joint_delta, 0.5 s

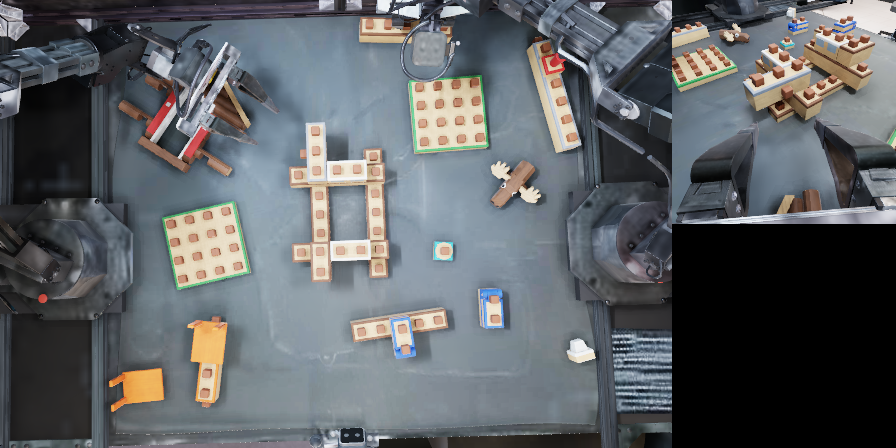R joints -49 35 -16 1 70 -135, 383 -127 44, 0 0 -100, -6 -100 0, 45. L joints 65 26 30 -77 79 143, 206 133 83, -51 -82 -27, -85 52 4, 55. Camera -8 15 856, 7 1 -100, -3 -100 -1

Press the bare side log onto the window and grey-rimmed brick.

R564449451500598560455 L500500500500500500501
